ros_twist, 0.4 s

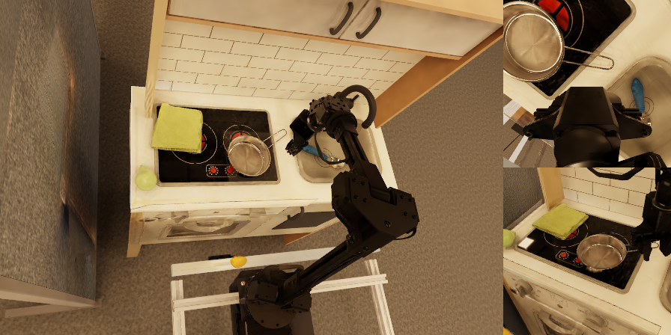R 306 -101 62, 0 1 -100, 72 -70 -1, 34. Camera -7 251 700, 35 -34 -87, -10 -94 32

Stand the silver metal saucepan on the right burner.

twist: {linear: {x: -0.032, y: 0.111, z: 0.000}, angular: {x: 0.00, y: 0.00, z: -0.28}}
gripper: {position: 0.035}
